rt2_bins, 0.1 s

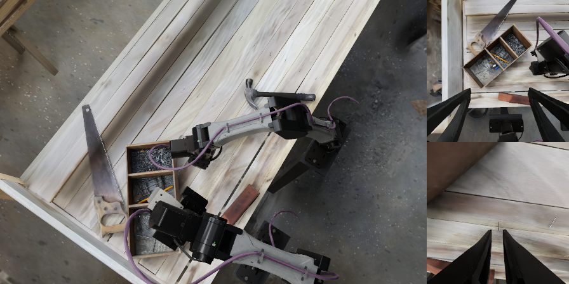R 337 64 40, 3 3 -100, 16 -99 -2, 17. L 277 270 314, 48 -1 -88, -1 -100 0, 90. Camera 162 256 1169, 15 -22 -96, -84 -55 0

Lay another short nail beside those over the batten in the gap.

0 128 128 127 128 128 128 205 128 128 128 128 128 128 0
